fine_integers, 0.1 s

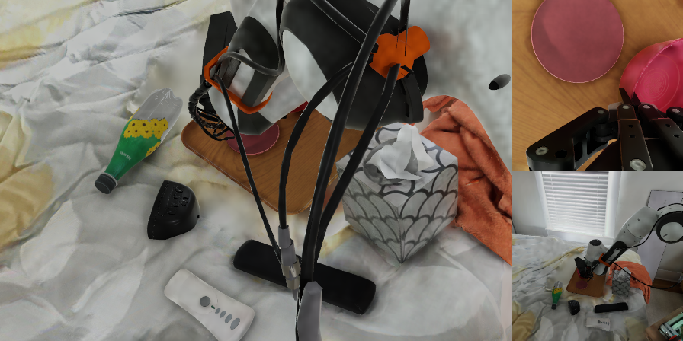R 622 413 31, 26 8 -96, 97 -2 26, 3. Camera -122 205 862, 57 23 -79, 13 -97 -18
62167,41290,3118,21244,21116,3637,276

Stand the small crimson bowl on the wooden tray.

64010,41288,3606,20814,20586,4417,4
